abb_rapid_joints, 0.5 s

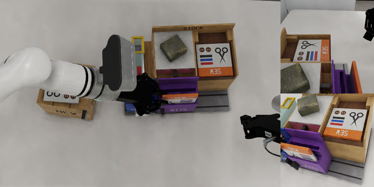R joints 8 83 -104 -105 65 63 0, 346 -213 112, 38 39 -84, 43 -88 -21, 0. L joints -60 -87 154 60 39 37 -97, 386 -27 122, 7 -73 -68, -100 -9 0, 14. Camera 165 10 905, 28 1 -96, 5 -100 0
T_ROB_R: MoveAbsJ [7.7,82.7,-104.3,-105.1,65.1,62.7,0.1], vmax, fine, tool0;
T_ROB_R: g_MoveTo 0.0;
T_ROB_L: MoveAbsJ [-59.9,-86.8,153.8,59.9,39.0,37.4,-96.5], vmax, fine, tool0;
T_ROB_L: g_MoveTo 14.1;

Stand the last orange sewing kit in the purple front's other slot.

T_ROB_L: MoveAbsJ [-58.3,-81.2,152.7,65.0,38.3,38.9,-96.1], vmax, fine, tool0;
T_ROB_L: g_MoveTo 13.0;
